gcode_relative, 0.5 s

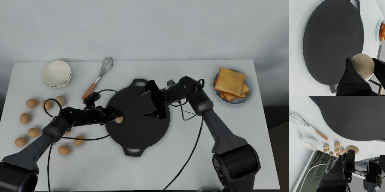R 350 -41 173, 1 68 -74, -91 -29 -29, 71. L 329 73 109, 25 -65 -72, 9 -72 68, 41. Camera 67 -48 985, 36 1 -93, -2 -100 -1

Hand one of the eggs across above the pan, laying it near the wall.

T1 G91 G1 X0.9 Y19.8 Z-17.7 A0.7 B3.0 C-1.0 S70.1
T2 G91 G1 X5.4 Y-18.2 Z0.2 A-1.8 B-1.0 C0.4 S35.8
